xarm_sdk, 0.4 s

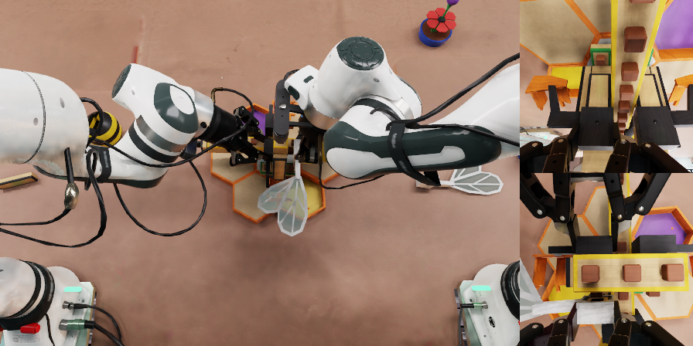R 301 -62 172, 1 19 -98, 100 -5 0, 39. L 305 19 169, -3 -71 -71, 100 -5 0, 38. Camera -89 19 1042, 36 1 -93, 0 -100 -2
right.set_servo_cartesian([301.3, -61.7, 172.2, -179.8, -11.2, 86.9])
right.set_gripper_position(377)
left.set_servo_cartesian([305.3, 18.5, 168.6, 179.7, 44.9, 86.7])
left.set_gripper_position(373)

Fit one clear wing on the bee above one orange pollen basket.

right.set_servo_cartesian([300.6, -56.6, 171.8, -179.7, -11.1, 86.9])
right.set_gripper_position(0)
left.set_servo_cartesian([305.5, 18.6, 168.6, 179.8, 44.9, 86.8])
left.set_gripper_position(3)
